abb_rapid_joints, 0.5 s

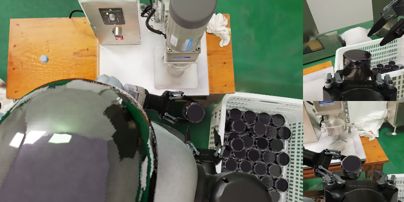R joints -154 70 32 139 12 15 5, 149 -193 571, 83 17 -54, 13 -99 -10, 80. L joints 74 -72 3 -112 21 3 54, 206 -165 506, 4 -91 -41, -98 5 -21, 62. Camera 63 -55 1461, 15 3 -99, 20 -98 0
T_ROB_R: MoveAbsJ [-154.2,70.4,31.5,139.4,11.8,14.8,4.6], vmax, fine, tool0;
T_ROB_R: g_MoveTo 79.6;
T_ROB_L: MoveAbsJ [74.5,-72.1,2.9,-112.4,21.2,3.4,53.9], vmax, fine, tool0;
T_ROB_L: g_MoveTo 62.2;

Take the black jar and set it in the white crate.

T_ROB_R: MoveAbsJ [-154.5,70.6,30.8,139.8,11.0,14.9,4.7], vmax, fine, tool0;
T_ROB_R: g_MoveTo 80.5;
T_ROB_L: MoveAbsJ [72.6,-71.3,5.4,-111.7,20.7,3.9,52.4], vmax, fine, tool0;
T_ROB_L: g_MoveTo 44.5;
